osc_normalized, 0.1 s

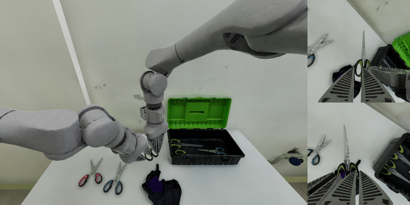R 439 13 137, -4 -5 -100, 56 -83 2, 5. L 403 63 149, 40 -29 -87, 53 -71 47, 18. Base. Camera 46 26 626, 86 0 -50, -1 -100 -1

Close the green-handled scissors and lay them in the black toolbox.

[0.000, 0.000, 0.000, 0.000, 0.000, 0.000, 1.00, -0.003, 0.003, 0.010, 0.000, 0.000, 0.000, 0.68, 0.000, 0.000, 0.000]
